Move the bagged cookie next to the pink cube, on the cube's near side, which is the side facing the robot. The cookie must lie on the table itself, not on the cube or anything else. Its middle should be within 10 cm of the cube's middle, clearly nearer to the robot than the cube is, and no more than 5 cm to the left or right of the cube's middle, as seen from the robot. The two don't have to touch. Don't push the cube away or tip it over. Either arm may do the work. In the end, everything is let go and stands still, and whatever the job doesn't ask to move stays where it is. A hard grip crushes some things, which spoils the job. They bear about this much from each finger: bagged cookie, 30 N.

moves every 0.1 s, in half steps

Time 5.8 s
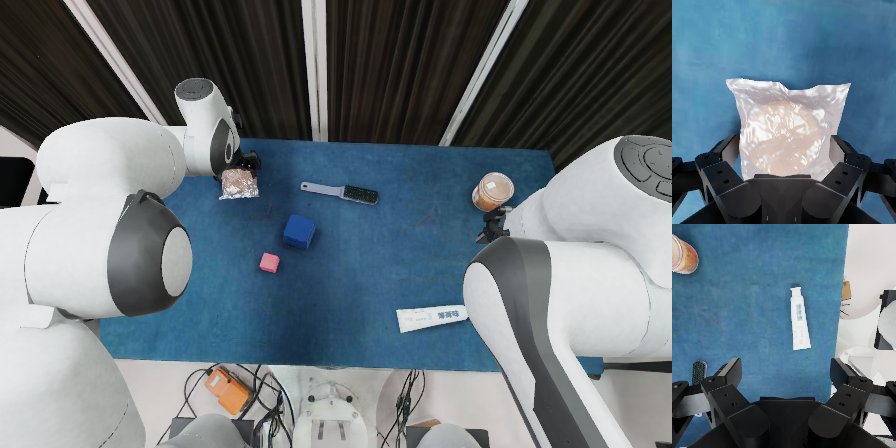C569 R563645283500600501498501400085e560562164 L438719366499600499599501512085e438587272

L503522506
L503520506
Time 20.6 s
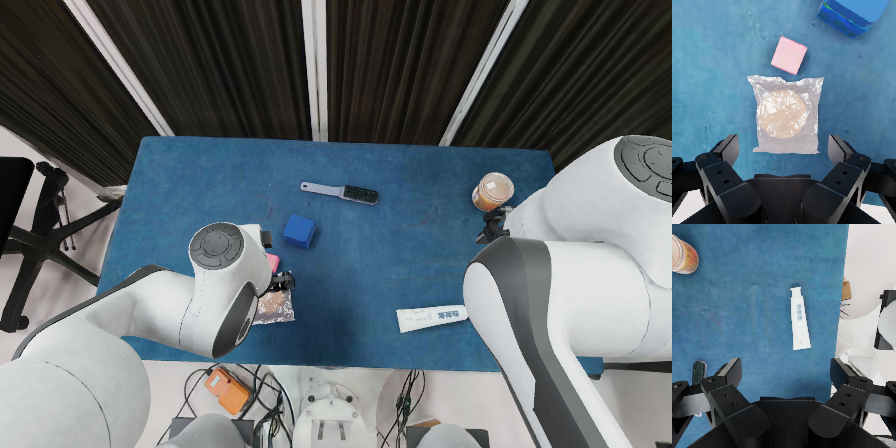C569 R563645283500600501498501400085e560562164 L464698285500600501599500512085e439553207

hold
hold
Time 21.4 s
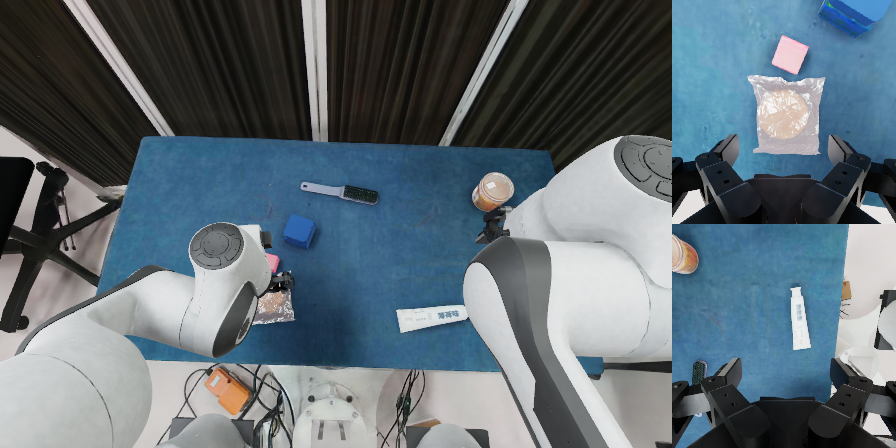C569 R563645283500600501498501400085e560562164 L464699285500600500599500512085e439553208

hold
hold
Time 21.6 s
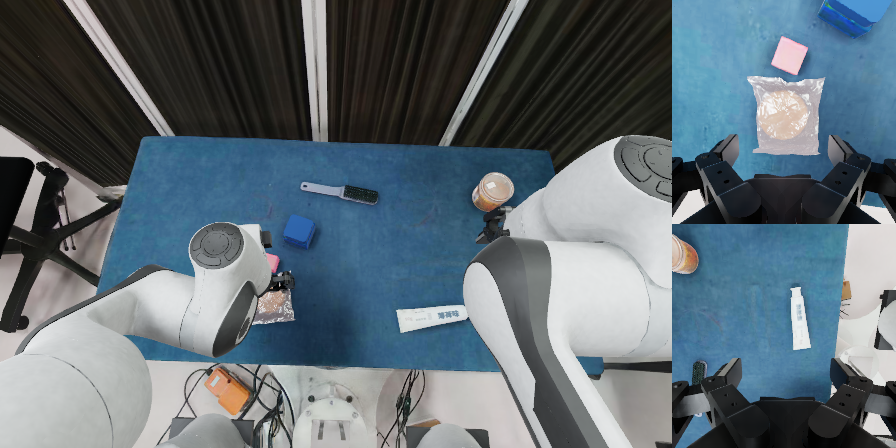C569 R563645283500600501498501400085e560562164 L464698285500600500599500512085e439553208

hold
hold
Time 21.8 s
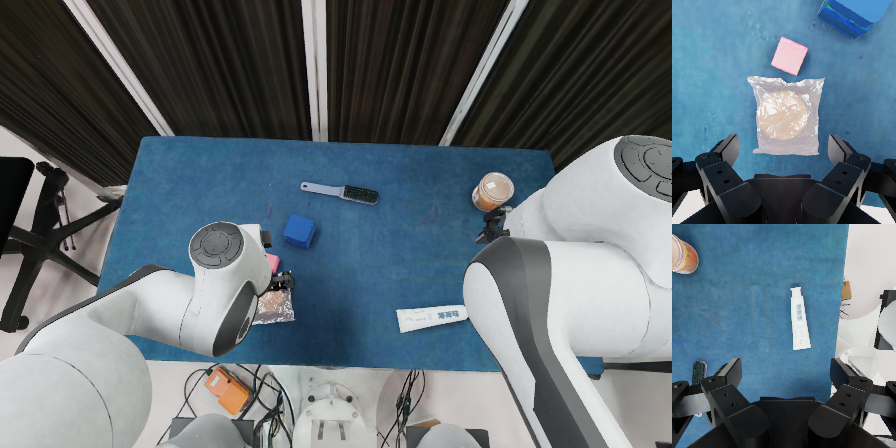C569 R563645283500600501498501400085e560562164 L464698285500600500599500512085e439553208

hold
hold
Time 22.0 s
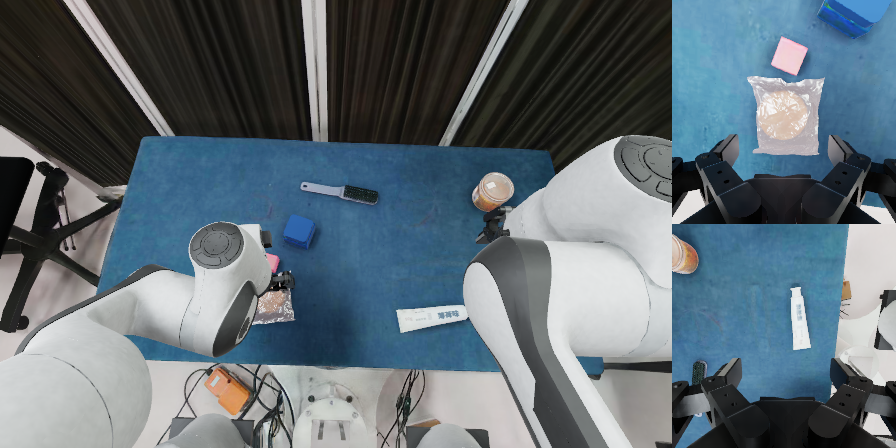C569 R563645283500600501498501400085e560562164 L464698285500600500599500512085e439553208

done
